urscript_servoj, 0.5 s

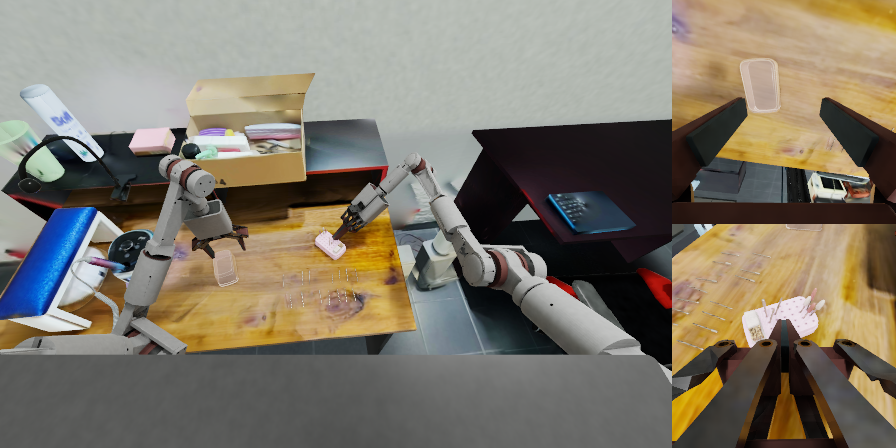R joints 148 -98 -84 -21 33 96 -113, 584 -13 43, -31 63 -71, 90 44 1, 0. L joints -105 -91 118 -115 -8 128 -49, 492 291 104, 1 -1 -100, 29 -96 1, 77. Torso joints 634. Base. Head 0 55. Camera 114 -3 774, 58 -1 -82, 0 -100 1
servoj([2.5859, -1.7058, -1.4718, -0.3674, 0.5690, 1.6840, -1.9682]) # right
rq_move(255) # right
servoj([-1.8296, -1.5931, 2.0623, -2.0052, -0.1327, 2.2292, -0.8627]) # left
rq_move(5) # left
set_torso([0.634])
set_base([0.000, 0.000, 0.0000])
set_head([-0.0002, 0.9583])

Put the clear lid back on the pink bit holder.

servoj([2.5802, -1.7080, -1.4784, -0.3771, 0.5637, 1.6857, -1.9673]) # right
servoj([-1.8164, -1.5845, 2.0166, -2.0163, -0.1203, 2.2294, -0.8215]) # left
rq_move(1) # left
set_base([0.000, 0.000, -0.0005])
set_head([0.0000, 0.9559])
